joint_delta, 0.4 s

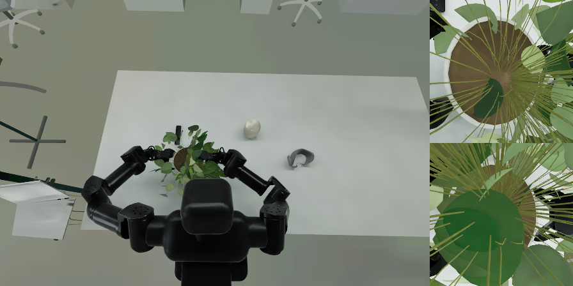R joints -22 -24 57 -99 0 41 45, 369 60 122, 3 65 -76, 100 -5 0, 85. L joints -32 62 -68 -91 19 3 -50, 374 218 122, -1 -62 -78, -100 2 0, 84. Camera 41 -24 1403, 34 0 -94, 1 -100 0

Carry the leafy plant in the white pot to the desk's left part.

R505582536487518547463495 L538565504501523395498496
